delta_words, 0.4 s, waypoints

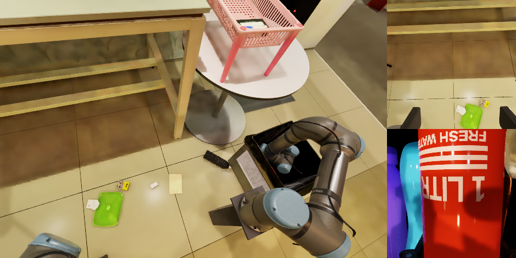R 764 1269 398, -11 99 -5, 90 12 43, 72. L -523 341 109, -17 88 45, 94 1 33, 88. Camera 1394, 13 87 47, 99 -15 0

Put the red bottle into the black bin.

R left 1 down 6 cw 1 close 24 L open 1
